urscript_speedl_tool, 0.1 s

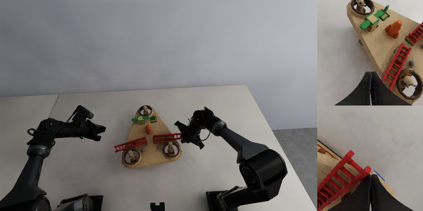R 104 749 365, -27 96 7, 70 24 -67, 0. L -267 631 367, 55 71 43, 75 -20 -63, 0. Camera 887, -2 79 62, 100 3 0

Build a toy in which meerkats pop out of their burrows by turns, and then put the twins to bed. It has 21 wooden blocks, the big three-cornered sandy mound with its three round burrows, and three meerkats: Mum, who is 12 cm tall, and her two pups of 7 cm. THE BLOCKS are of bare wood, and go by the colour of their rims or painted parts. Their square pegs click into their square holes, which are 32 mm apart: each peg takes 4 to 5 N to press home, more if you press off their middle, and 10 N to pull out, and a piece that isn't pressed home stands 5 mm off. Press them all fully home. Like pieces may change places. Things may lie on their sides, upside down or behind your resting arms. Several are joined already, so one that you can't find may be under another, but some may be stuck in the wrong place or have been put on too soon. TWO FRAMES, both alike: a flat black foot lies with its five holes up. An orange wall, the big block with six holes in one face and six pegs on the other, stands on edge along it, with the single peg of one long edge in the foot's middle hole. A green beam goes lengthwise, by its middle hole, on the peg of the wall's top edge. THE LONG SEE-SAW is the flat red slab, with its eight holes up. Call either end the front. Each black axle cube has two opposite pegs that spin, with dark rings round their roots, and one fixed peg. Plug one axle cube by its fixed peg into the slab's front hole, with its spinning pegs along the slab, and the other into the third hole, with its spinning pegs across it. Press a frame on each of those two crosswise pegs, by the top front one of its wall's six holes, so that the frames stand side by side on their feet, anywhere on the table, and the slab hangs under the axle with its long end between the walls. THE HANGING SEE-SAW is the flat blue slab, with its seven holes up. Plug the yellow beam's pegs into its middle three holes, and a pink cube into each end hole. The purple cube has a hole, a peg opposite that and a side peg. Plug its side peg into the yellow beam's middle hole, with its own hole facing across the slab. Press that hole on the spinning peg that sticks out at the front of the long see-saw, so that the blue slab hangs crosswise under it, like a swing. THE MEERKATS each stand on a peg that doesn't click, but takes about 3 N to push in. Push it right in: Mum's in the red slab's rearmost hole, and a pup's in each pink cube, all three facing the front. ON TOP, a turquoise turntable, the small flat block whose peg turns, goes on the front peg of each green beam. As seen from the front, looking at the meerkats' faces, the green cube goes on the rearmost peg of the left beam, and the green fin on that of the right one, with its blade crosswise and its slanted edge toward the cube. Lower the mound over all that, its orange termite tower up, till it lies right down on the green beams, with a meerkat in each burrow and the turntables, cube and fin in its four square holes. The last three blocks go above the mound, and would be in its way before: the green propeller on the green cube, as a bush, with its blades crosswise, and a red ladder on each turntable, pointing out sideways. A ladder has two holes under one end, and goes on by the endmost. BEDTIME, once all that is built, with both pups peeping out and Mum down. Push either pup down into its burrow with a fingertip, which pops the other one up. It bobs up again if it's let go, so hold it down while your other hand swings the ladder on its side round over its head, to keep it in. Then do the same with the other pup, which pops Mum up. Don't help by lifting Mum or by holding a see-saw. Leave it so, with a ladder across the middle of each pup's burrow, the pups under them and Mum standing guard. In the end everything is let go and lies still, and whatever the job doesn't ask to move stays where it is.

speedl(in_tool([0.015, -0.007, 0.000, 0.00, 0.00, 0.00]), a=5) # right
rq_move(255) # right
speedl(in_tool([0.000, 0.000, 0.000, 0.00, 0.00, 0.00]), a=5) # left
rq_move(255) # left
